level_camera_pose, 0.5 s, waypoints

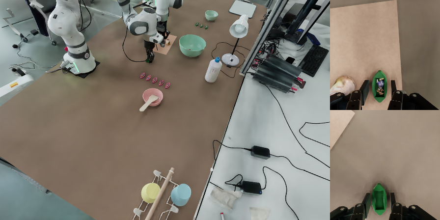R -57 868 1041, 0 100 0, 34 0 -94, 37. L 22 866 1285, 0 100 0, -91 0 42, 40. Camera 883, 5 82 57, 100 -6 0
R486717510500600500534500406037 L505716571500600500409500542040

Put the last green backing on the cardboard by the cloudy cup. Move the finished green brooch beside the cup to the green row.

R485717510500600500535500406037 L505717571500600500409500542040
